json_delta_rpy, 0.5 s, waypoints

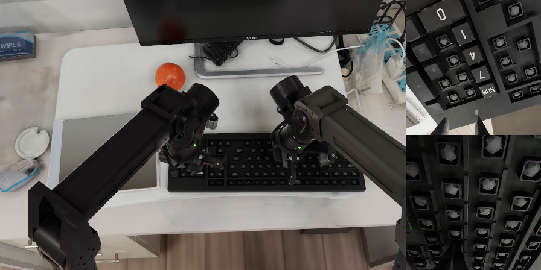R 317 -91 25, 0 24 -97, -100 2 0, 0. L 283 106 63, -7 2 -100, -36 -93 0, 24. Camera 5 7 867, 40 7 -91, 0 -100 -8

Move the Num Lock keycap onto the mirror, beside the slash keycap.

{"right": {"position": {"x": -1.5, "y": 3.2, "z": -8.0}, "rotation": {"roll": 0.4, "pitch": 0.8, "yaw": 0.6}}, "left": {"position": {"x": 2.1, "y": -24.5, "z": -4.0}, "rotation": {"roll": 1.0, "pitch": 0.6, "yaw": 18.8}, "grip": 0.26}}
